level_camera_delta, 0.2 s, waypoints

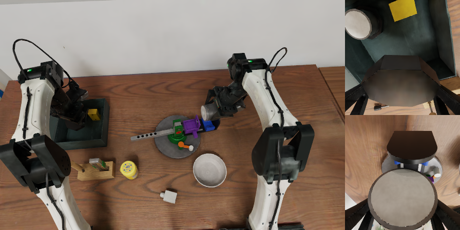R 142 659 380, -44 90 -3, 22 8 -97, 62. L -374 678 356, -3 100 -2, 95 2 -30, 76. Camera 819, -1 88 48, 100 1 0

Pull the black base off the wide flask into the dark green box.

R502518495494499497489 L499504502500500500488
